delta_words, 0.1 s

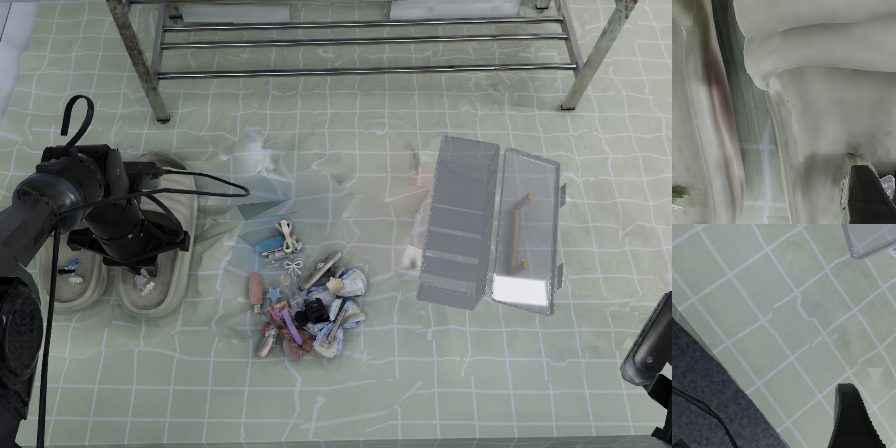R 319 600 146, -12 91 39, 56 -26 79, 31. L -253 732 309, 0 100 -3, 100 0 -1, 17. Camera 761, 0 89 45, 100 0 0

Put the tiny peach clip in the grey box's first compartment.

R right 0 close 1 L right 2 up 26 tipaway 0 close 5
